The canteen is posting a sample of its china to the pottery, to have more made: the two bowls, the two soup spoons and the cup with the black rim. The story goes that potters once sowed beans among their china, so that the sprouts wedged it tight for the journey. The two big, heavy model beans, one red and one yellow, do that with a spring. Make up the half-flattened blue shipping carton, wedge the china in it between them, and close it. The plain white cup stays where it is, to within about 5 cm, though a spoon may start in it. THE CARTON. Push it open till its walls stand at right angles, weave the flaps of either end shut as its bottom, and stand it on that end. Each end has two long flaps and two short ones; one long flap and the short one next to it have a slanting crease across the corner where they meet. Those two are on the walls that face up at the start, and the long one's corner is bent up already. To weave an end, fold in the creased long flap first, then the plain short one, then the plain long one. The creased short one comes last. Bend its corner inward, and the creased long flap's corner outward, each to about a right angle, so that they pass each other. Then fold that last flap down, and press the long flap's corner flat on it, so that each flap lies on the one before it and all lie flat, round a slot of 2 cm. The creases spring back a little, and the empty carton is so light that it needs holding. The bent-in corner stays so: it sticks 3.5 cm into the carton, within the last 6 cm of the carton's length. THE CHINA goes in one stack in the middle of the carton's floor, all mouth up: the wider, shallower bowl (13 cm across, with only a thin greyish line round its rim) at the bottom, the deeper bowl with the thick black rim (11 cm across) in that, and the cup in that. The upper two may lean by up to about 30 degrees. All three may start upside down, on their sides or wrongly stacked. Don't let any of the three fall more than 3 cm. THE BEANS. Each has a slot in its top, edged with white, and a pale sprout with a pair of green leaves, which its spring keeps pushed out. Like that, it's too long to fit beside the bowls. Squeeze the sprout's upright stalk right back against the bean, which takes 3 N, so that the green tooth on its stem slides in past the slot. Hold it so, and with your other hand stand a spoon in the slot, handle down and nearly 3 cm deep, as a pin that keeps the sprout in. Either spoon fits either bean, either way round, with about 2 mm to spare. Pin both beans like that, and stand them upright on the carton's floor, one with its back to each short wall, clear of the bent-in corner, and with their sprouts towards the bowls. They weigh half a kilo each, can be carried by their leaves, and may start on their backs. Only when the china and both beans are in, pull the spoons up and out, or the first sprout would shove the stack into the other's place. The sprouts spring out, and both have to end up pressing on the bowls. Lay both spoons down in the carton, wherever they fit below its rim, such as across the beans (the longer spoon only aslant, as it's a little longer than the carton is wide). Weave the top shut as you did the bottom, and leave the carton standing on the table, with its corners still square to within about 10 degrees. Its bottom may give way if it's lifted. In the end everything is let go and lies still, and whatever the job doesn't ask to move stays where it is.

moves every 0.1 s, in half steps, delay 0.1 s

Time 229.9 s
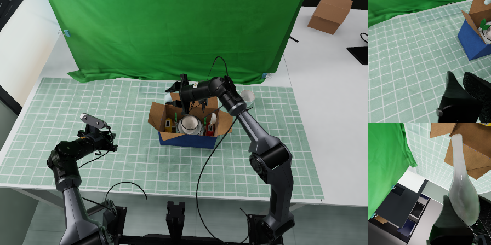C559 R490671379426561528510551415038 L438687349529570565591501459020

R498494471550456467500
R498502471549456467500
R500516472544454463500
R499526474542452462500
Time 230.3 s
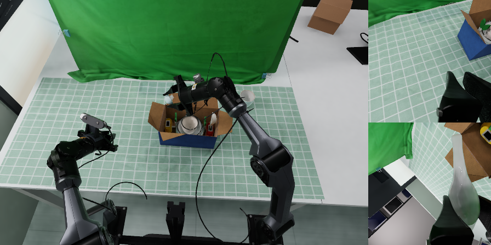C559 R490670375430567526539566436038 L438687349529570565591501459020

R499546474536450460500
R498564476532450459500
R497598480525448456500
R496632482515448452500
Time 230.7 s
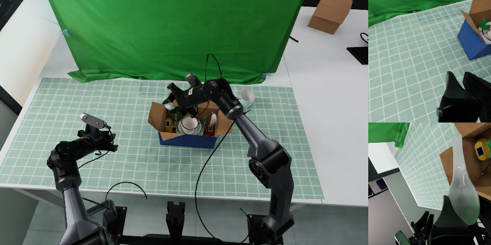C559 R491676371438576521566565463038 L438687349529570565591501459020

R497660486502454454500
R498672489494462459500
R500634496493476472500
R498594499497486484500
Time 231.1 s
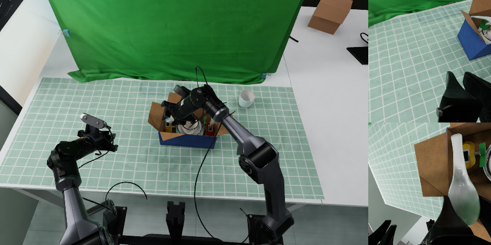C559 R491700369452587508585548479038 L438687349529570565591501459020

R497560503500492494500
R493548506503496497500
R492548510
R490552509
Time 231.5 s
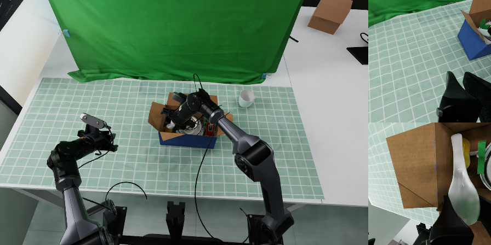C559 R491707369454589506587546480038 L438687349529570565591501459020

R492540505
R492528504
R493516502
R493514502
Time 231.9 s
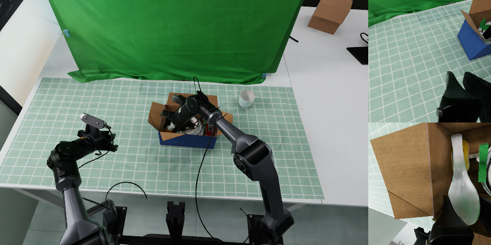C559 R491711370455589506587545480038 L438687349529570565591501459020

R493514502
R493514502
R492514499
R492514499
R494512500
R494512500
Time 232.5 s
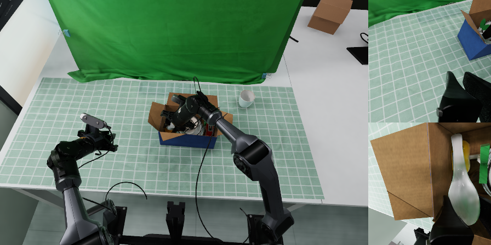C559 R491711370455589507587546481038 L438687349529570565591501459020

R494510498
R494510498
R494508498
R494508498
R494508498
R494508498
R494508498
R496508499
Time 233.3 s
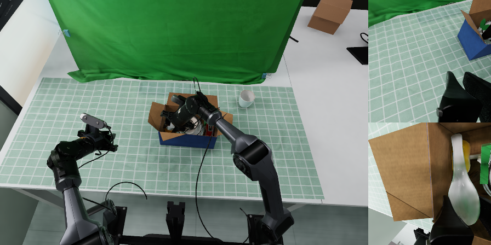C559 R490712370455589507587546481038 L438687349529570565591501459020

R498506499
R500504500
R500504500
R500504500
R500504500
R500504500
R500504500
R500504500
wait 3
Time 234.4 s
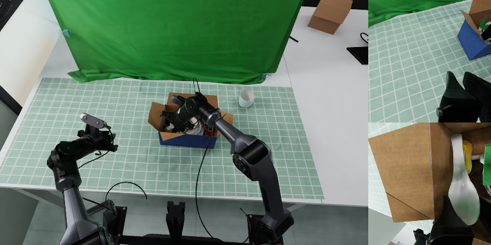C559 R490712370455589507587546482038 L438687349529570565591501459020

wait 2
R501502496
R503504497
R505504498500500500514
R505506498500500500509
R507486498
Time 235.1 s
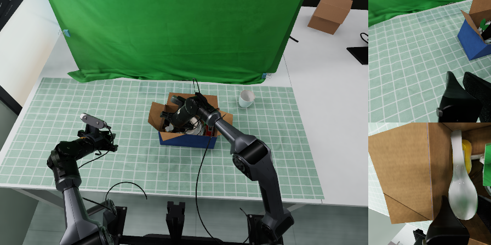C559 R490714369455589506587545481048 L438687349529570565591501459020

R508460501
R509442499
R510430497
R513416500510500508500 L548504515484504481507
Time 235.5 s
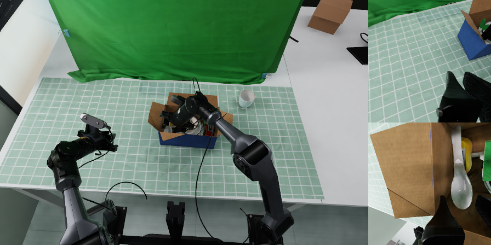C559 R490708369454589506587546482047 L438687349529570565591501459020

R515408501517502513500 L596506529468508460507
R518400504522502517500 L624502539456498447509
R515400506524502522500 L626494545447488446507
R556420493531486514500 L622488545444476449508
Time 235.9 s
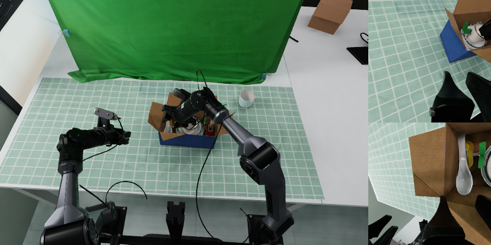C559 R492694368448584513583554486047 L457690353550574545586467460032

R598440479537470503500 L615484547443468453506
R628462471541462494500 L610484543443462458507
R638476466541460492500 L606484543442458460505
R639486464540466489500 L602482542443454464507
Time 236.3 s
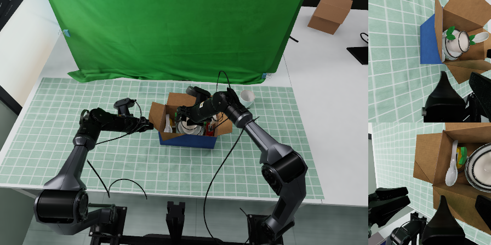C559 R510688362445582517583554512047 L476690359561574528578438493041

R638490461540470489500 L599482543442452466505
R638494461540476489500 L597484542443450470507
R640496462542482490500 L595484542442450472505
R640498462543488488500 L592486540442448472506
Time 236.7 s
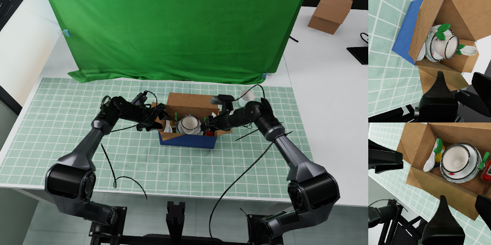C559 R533687355446581524582545535047 L492689365567572519563432537049

R640500462543494486500 L591488538441448474500
R642500463543502482500 L589490537443448477506
R642500463544508480500 L589492537442446478505
R642500461541518475500 L589494537442446478500
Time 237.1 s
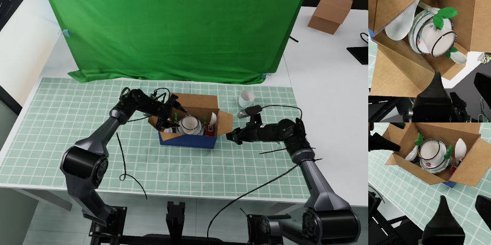C559 R557688347452578541585529544047 L507690370570570513540447575057

R643500459540524472500 L587498536441446480500
R643498459535532470500 L587506536440446482500
R646498458533538469500 L587512534440448482500
R595496473521528478500 L590528533439448486500
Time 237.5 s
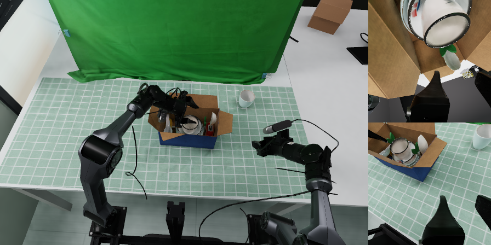C559 R581688340472573562594508532047 L521694375572568509511477597057

R547496488511514487500 L593540532437448487500
R516496497506506496500 L564524524459464491500
R509498499 L533504514481480495500
R504498500 L511486510500492496500
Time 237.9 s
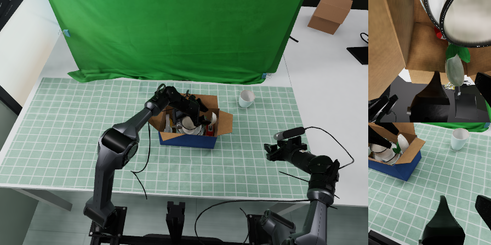C559 R586688339479572566596503528047 L532702377573568504490505599057

R504500500 L505478510506496496500
R504500500 L505480508506498496500
R504500500 L504480508505498498500
R504498500 L504480508505498498500
R504498500 L504480508505498498500
